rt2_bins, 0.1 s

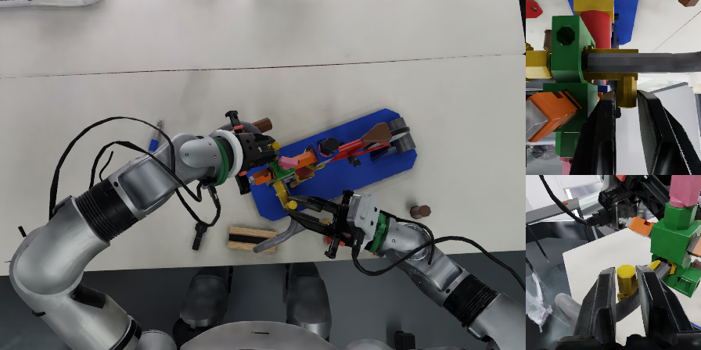R 227 -44 216, 31 95 -5, 93 -31 -18, 12. L 313 -9 217, 28 -65 -71, 92 39 1, 12. Camera 176 -7 862, 15 2 -99, 3 -100 -1

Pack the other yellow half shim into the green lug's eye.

0 129 127 128 128 128 128 255 128 128 128 128 128 128 255
